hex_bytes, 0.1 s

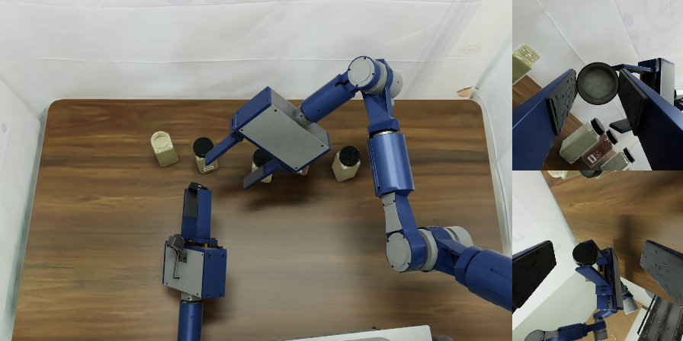R -46 1033 348, -71 64 -31, 71 65 -28, 86. L -107 1053 302, 6 -28 96, 58 -77 -26, 40. Camera 1205, 0 95 32, 100 0 0

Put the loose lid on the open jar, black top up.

7EC7F782B81C7E481E000800800800800800800FFF
